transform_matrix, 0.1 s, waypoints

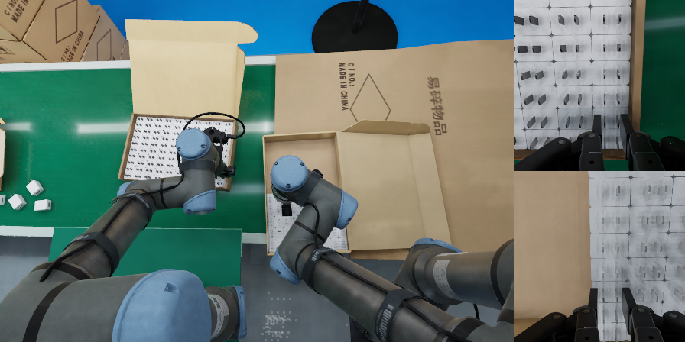R 321 -21 31, -1 0 -100, -100 -5 1, 23. L 399 194 4, 0 0 -100, -9 -100 0, 19. Camera 175 -7 934, 25 8 -97, 1 -100 -8
right matrix: 0.049 -0.999 -0.006 0.321 -0.999 -0.049 0.004 -0.021 -0.004 0.006 -1.000 0.031; gripper: 0.023
left matrix: 0.996 -0.092 0.000 0.399 -0.092 -0.996 0.000 0.194 0.000 0.000 -1.000 0.004; gripper: 0.019

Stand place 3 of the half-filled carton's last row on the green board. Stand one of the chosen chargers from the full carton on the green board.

right matrix: 0.054 -0.999 -0.006 0.321 -0.999 -0.054 0.003 -0.021 -0.003 0.006 -1.000 0.025
left matrix: 0.996 -0.092 -0.003 0.398 -0.092 -0.996 0.000 0.194 -0.003 0.000 -1.000 0.000
